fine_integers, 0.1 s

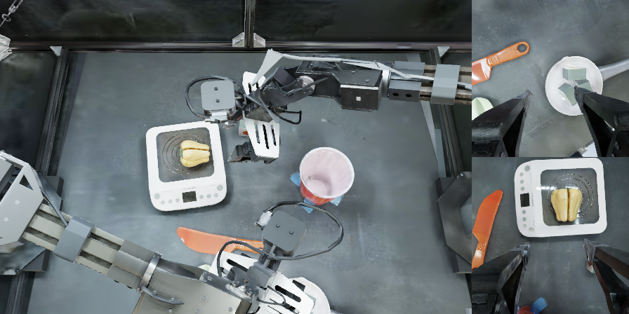R 114 34 150, -6 53 -85, 99 12 0, 59. L -121 -37 130, 27 -32 -91, -48 -86 16, 47. Camera -200 22 823, 39 0 -92, 1 -100 0
11390,3403,15003,-17718,-20074,-5095,5926,-12136,-3727,13025,27667,-6758,4984,4673

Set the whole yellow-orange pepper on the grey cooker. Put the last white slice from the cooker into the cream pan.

11386,3419,15433,-17670,-20026,-5172,5977,-12136,-3727,13025,27676,-6739,4980,4630
